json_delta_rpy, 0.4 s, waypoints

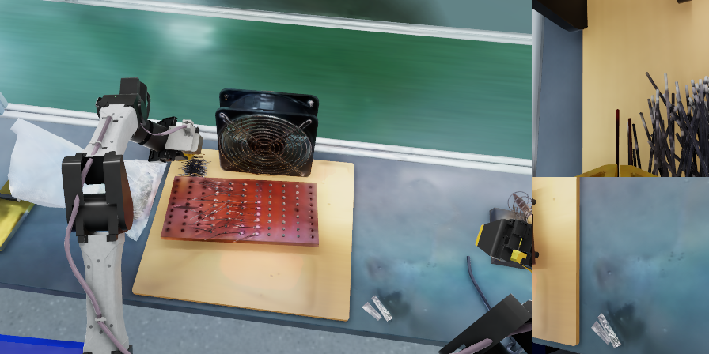R 279 -385 226, 47 46 -76, 0 -86 -52, 94. L 541 225 29, 25 -60 -76, -95 1 -33, 0. Camera -116 -44 968, 54 7 -84, 13 -99 0

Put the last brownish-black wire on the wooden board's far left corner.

{"right": {"position": {"x": 0.7, "y": -0.1, "z": 0.3}, "rotation": {"roll": -0.4, "pitch": -0.1, "yaw": 0.3}}, "left": {"position": {"x": -0.4, "y": -0.1, "z": -2.5}, "rotation": {"roll": -0.2, "pitch": 0.5, "yaw": 0.0}, "grip": 0.16}}
